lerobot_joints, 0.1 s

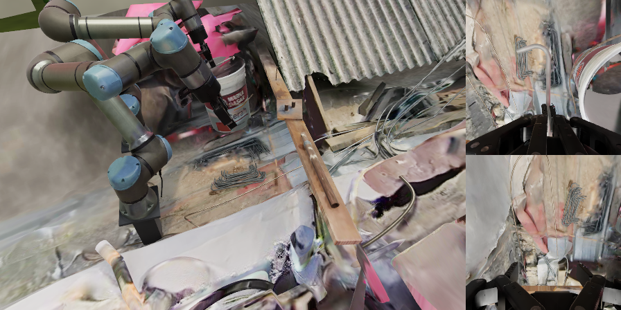R joints 45 -127 111 -96 -69 -41, 379 -267 523, 49 1 -87, -1 100 0, 87. L joints 89 -111 114 -116 -108 3, 431 253 441, 35 -30 -89, 16 95 -26, 6. Camera 216 -903 1032, 18 67 -72, 97 -26 0
{"right_j1.pos": 44.8, "right_j2.pos": -126.9, "right_j3.pos": 110.6, "right_j4.pos": -95.9, "right_j5.pos": -69.4, "right_j6.pos": -41.1, "right_grip.pos": 100, "left_j1.pos": 88.9, "left_j2.pos": -110.6, "left_j3.pos": 114.4, "left_j4.pos": -116.3, "left_j5.pos": -107.7, "left_j6.pos": 2.5, "left_grip.pos": 6}

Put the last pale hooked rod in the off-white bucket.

{"right_j1.pos": 44.8, "right_j2.pos": -126.9, "right_j3.pos": 110.6, "right_j4.pos": -95.9, "right_j5.pos": -69.4, "right_j6.pos": -41.1, "right_grip.pos": 100, "left_j1.pos": 90.5, "left_j2.pos": -112.5, "left_j3.pos": 114.3, "left_j4.pos": -115.4, "left_j5.pos": -108.9, "left_j6.pos": 3.4, "left_grip.pos": 0}
